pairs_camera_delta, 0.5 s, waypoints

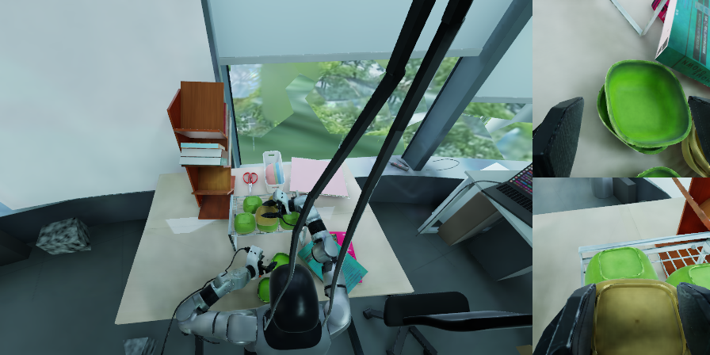R -9 133 910, -95 16 28, 8 -72 69, 48. L 13 337 921, 64 -11 76, 77 15 -63, 63. Camera 1021, -1 -67 -74

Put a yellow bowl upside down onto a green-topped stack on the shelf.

R: position x=+2 y=+0 z=+9 rotation rx=+0.8 ry=+2.4 rz=-1.1 grip=-44 | L: position x=+2 y=+6 z=+0 rotation rx=-2.3 ry=-1.9 rz=+1.6 grip=+1
